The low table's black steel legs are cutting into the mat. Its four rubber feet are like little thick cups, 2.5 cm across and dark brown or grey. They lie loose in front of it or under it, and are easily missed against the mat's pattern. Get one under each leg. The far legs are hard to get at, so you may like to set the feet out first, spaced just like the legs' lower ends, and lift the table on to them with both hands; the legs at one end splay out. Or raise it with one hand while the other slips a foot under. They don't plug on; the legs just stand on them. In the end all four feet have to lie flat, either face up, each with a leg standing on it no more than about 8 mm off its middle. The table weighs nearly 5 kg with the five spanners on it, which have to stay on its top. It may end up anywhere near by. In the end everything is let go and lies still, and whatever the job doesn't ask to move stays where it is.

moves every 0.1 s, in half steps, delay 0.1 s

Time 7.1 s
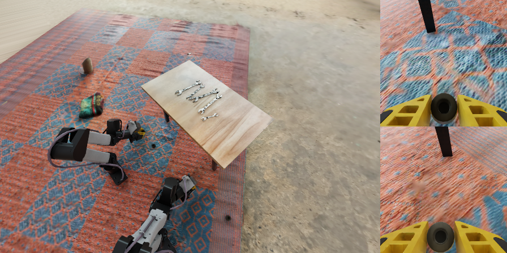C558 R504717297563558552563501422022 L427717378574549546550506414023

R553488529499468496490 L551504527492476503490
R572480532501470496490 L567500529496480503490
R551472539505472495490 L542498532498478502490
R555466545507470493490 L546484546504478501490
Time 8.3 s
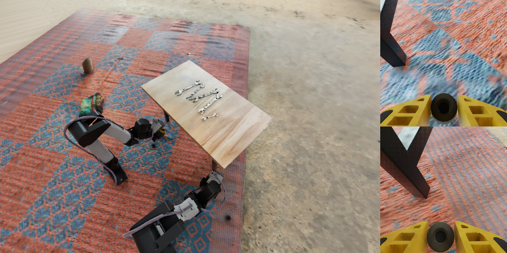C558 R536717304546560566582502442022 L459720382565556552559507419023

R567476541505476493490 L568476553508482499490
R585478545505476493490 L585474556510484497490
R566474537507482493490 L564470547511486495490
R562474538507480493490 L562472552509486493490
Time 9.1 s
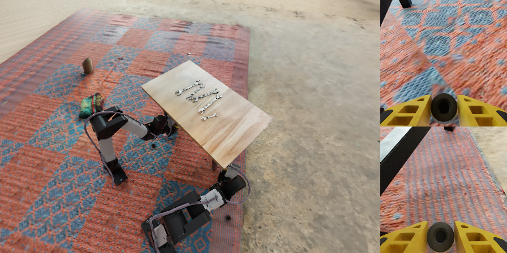C558 R557717314533560573590503457022 L479721393560555558565509425023

R567480545505480493490 L567478561506490487490
R582482551505478493490 L578480569506490485490
R562480538505484491490 L559480554506492489490
R564478539507482491490 L557480556506492489490
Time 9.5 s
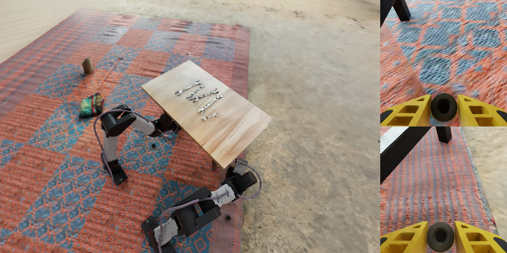C558 R567718320527560576594503465022 L488722400560553560568507427023

R567480543507480493490 L562480563506492487490
R582482551507480493490 L573482574506492485490
R562482538505484493490 L553482559504494488490
R559484540507482491490 L552482561504492488490
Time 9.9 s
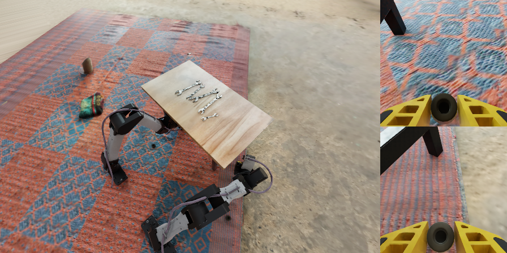C558 R577718326520560577596504472022 L497723407561550561569504428023

R564486547507480491490 L560480568504492486490
R574490552507480491490 L568482578506492483490
R554492537505484493490 L548484563504494486490
R536502535507488491490 L539490558503494490490
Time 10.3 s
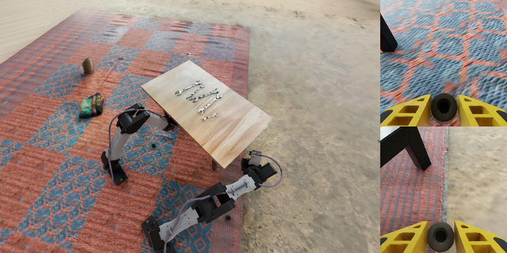C558 R587720333513560579598504481022 L507724415562548562570501429023

R524506533507492491490 L535492557503494492490
R518512535505496495490 L535492559505494491490
R511514536504496497490 L527492556505494493490
R508508529 L518490549505496495490
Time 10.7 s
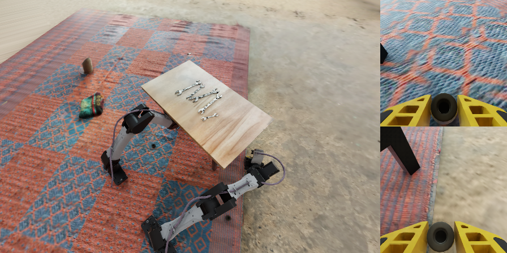C558 R591724335514558580598502482022 L512726419562547563571501429023

R502504529 L514486544505496495490
R498502530 L515484542505496493490
R498500532 L515486540505496493490
R498502532 L513490538505496495490
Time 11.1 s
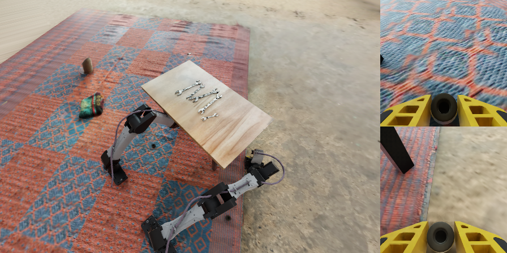C558 R592725336514558580598501482022 L514727422562546563571500430023

R498504532 L511490538503496494490
R498504530 L511490540503496494490
R499502526 L507490535503496496490
R499498522 L504490531503496496490
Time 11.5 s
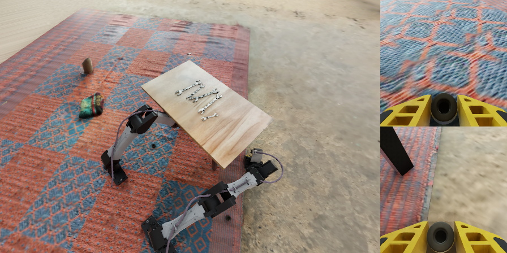C558 R592727338513558581599501483022 L516727424562546563571500430023

R497498520 L500490528503496496490
R498498518 L499490526503496496490
R498498518 L499490526503498496490
R498498516 L499490526503498496490
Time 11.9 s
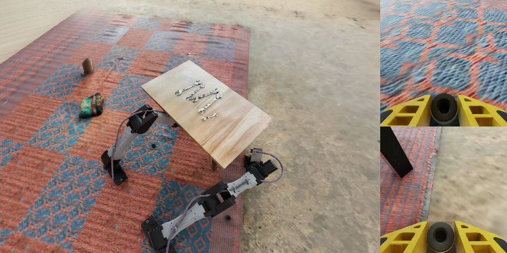C558 R592727339513557581599501483022 L517727424562546564571500430023

R499498510 L499492522
L500492514
L503492504
R504498497 L506494499
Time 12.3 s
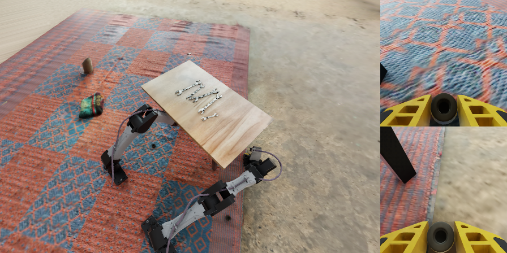C558 R591727341513557581599502484022 L516727427561545565573500431023

R504498497 L504496499
R503500496 L504496499
R503500496
R503500496
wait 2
R500500498500500500528 L500500498500500500528
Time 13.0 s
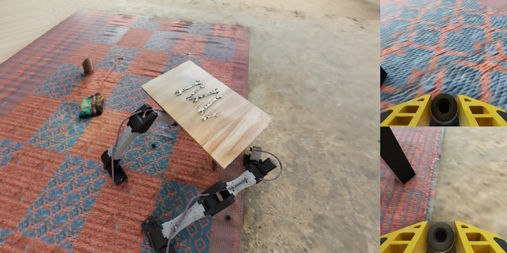C558 R591726341513557581599501483022 L516726428562544565572500431023

R500500498500500500528 L500500498500500500528
R500500500500500500517 L500500498500500500516
hold
hold
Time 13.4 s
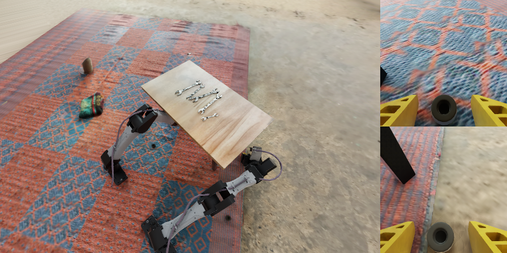C558 R591726341513557581599501483049 L516726428562544565572500431049

hold
R495478479500500500507 L483488480502500500507
R491456459500500500507 L465478461500500500507
R487448458 L457476460
R487436442500504498500 L452456453500496500500
R481426429501506496500 L448448447500494498500
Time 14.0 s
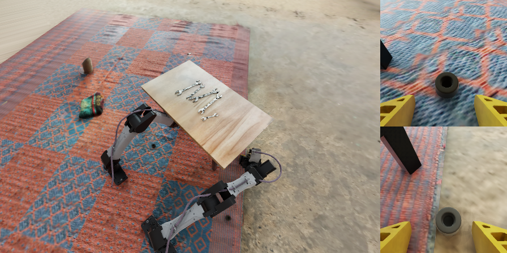C558 R588727336511559580598505483056 L510728423561547564572500431056

R479418429501508492500 L449444443500492498500
R477420428499510490500 L449442443501488496500
R473426426499512490500 L445446442501486496500
R466438423497512492500 L437454441500484498500
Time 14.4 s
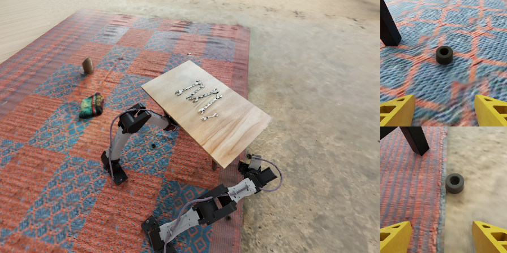C558 R582722324514561578597507477056 L502725413559549564574500432056

R478450441497510492500 L453458460500486498500
R480454441497510492500 L453460462500484498500
R472456434497512492500 L443462454500482498500
R464454423495514491500 L433466443500482500500
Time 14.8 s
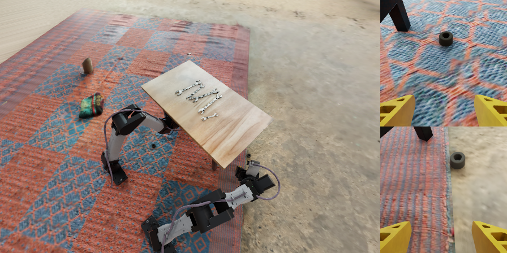C558 R576721314517564575595508471056 L495723405555552565577499436056

R480450439497512490500 L449466459500484498500
R480450439497512490500 L449466461500484498500
R472456434497512492500 L439470454500482498500
R460462422495514493500 L429472442498482500500
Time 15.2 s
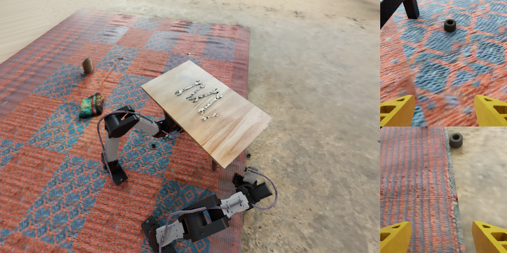C558 R571718304522567571593507465056 L488721397551554567580499440056

R476460440497510490500 L445474458500484500500
R476460440497510490500 L445472460500484498500
R470464436495510491500 L438476453500482500500
R460468422495514493500 L427478442498482502500
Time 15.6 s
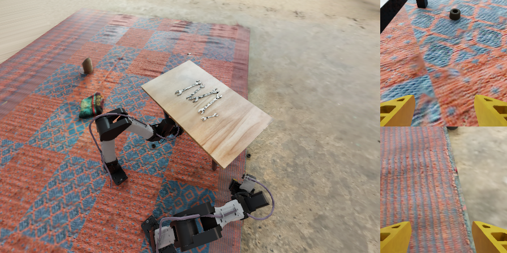C558 R566717294526569568591507458056 L480719389547556568582499443056

R474466440495510491500 L443476458500484498500
R470470440495510493500 L442476462500482498500
R462474435495510493500 L433480455500482500500
R452476421493512495500 L425482444500482500500
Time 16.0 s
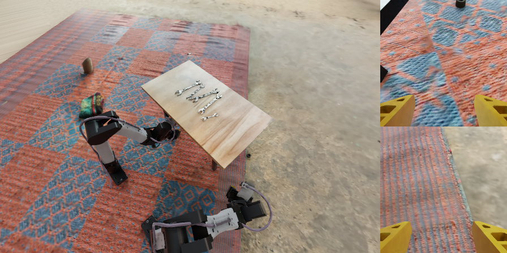C558 R561715284530571564587506452056 L473718381543559568585500447056

R466474439495510493500 L442480462502484498500
R465476441495508493500 L440482464502482498500
R458480434493510495500 L433486457500480500500
R450482421492512497500 L422484445500480500500
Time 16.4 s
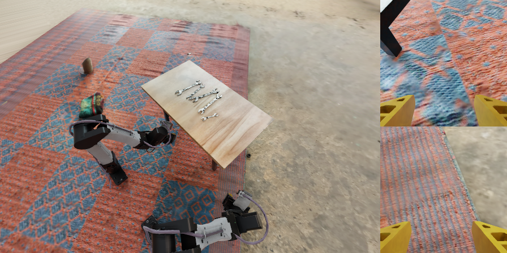C558 R555713274533573560584506446056 L465716373538562568587501451056

R465480441493508495500 L442482464503482496500
R467480443493508493500 L442482466503480494500
R458484438493508495500 L433488459502480498500
R448484423492512497500 L422488449500480498500
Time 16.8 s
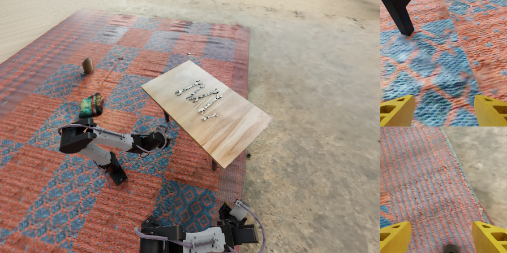C558 R549712263536575555580505440056 L457715364534565568589501455056

R463484443493508493500 L442484468505480495500
R477502463493504493500 L443486470505480493500
R479522475495502495500 L438490468504480497500
R479532475494504497500 L436490465503480496500
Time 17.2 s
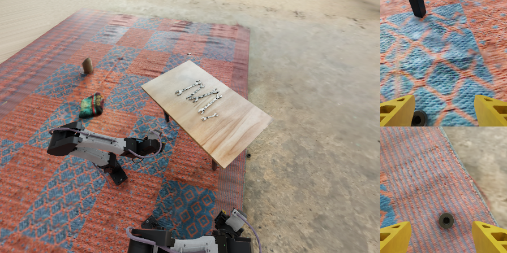C558 R545712255539577551577503436056 L450713356529567568591503459056

R483528476494504497500 L447488473505480493500
R486520482 L459490487505482491500
R489512489 L468498498508484489500
R491508493 L469506504507486493500
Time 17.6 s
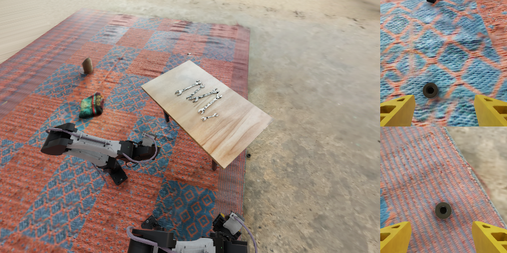C558 R544715253541577549575502434056 L445712351526568569593501464056

R491508495 L467516504506490497500
R491508495 L467518504506490499500
R491508495 L469518504506492501500
R492504497 L471516504508492501500
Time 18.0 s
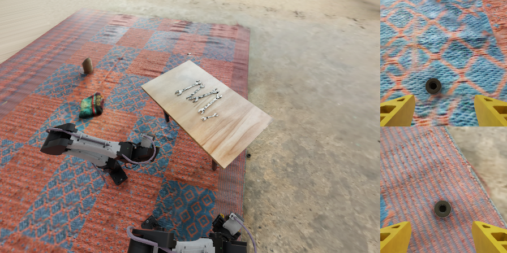C558 R543716252540578548575502434056 L443714351525568569594499467056

L469518504508492501500
L471516506508494503500
R502494500 L475510507508494501500
R502494500 L477506507508496501500
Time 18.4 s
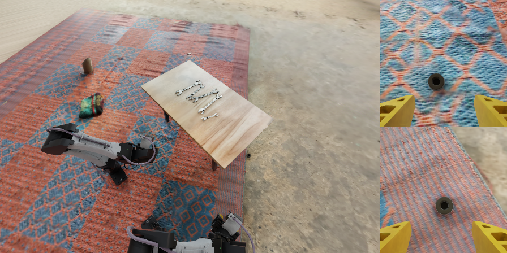C558 R543717252540578548576502435056 L441716350524569569595499468056

R502494500 L479506507508496501500
R502494500 L479506509508496501500
R502496500 L481504508508496501500
L483502508508496503500
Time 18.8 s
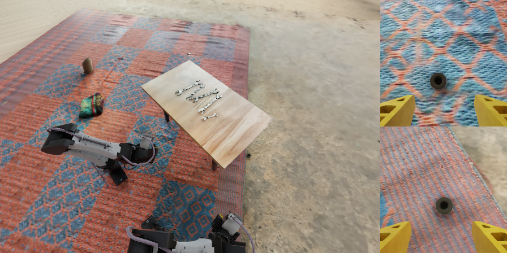C558 R543716252541577548576501435056 L440717351522568570595500469056

L491496505
L494498503
L496498501
hold
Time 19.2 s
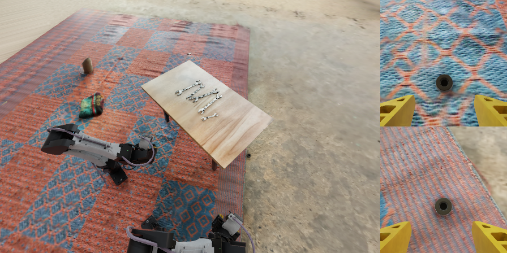C558 R543716252541577548576501435056 L439717351521566572596501470056

hold
hold
hold
R507522509 L506520513
R516542518 L511540526
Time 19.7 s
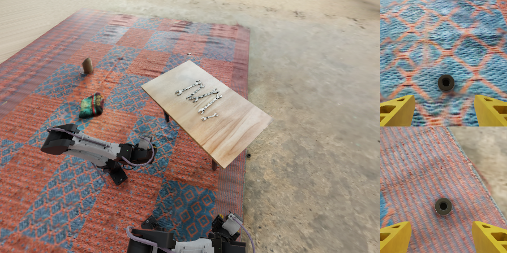C558 R544716252543576548576499434056 L440717352523565572596498470056

R513562522 L506556531499502506500
R503578527502502514500 L494564529496506514500
R499568524502502514500 L495554522496508516500
R499554522502502512500 L498546516494508515500
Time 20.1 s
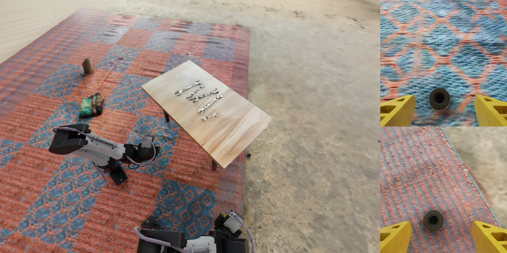C558 R548723254545576548576496435056 L442724357524563574596496473056

R496538516502502512488 L499532508494508513488
R491530511502502512488 L498522502495506509488
R491522509503502510494 L498514500495506507494
R491520509501502508500 L500514498495504505500
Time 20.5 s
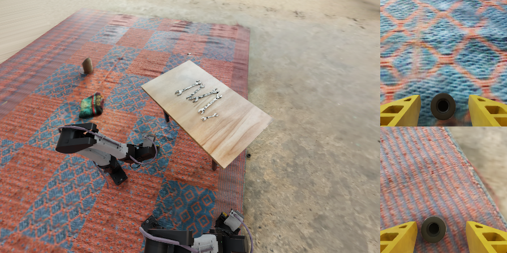C558 R549726255544576548575497434045 L441727358523564573596500471045

R491520509501500508500 L500512498495504505500
R491520509501500510500 L500512500496504503500
R493516507501500508469 L500508500496502501469
R496510503501500504469 L498508498497502504469
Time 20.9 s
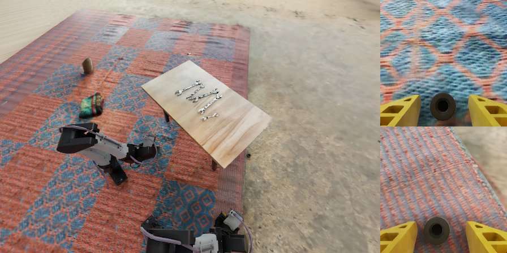C558 R548728256542577548575500434025 L441727358523565572595500470026

R500504502502500502485 L498506498498502502485
R500502502500500502491 L498504498498500502491
R500502502500500502491 L498504498498500502491
R500502502500500500491 L498504498498500502491
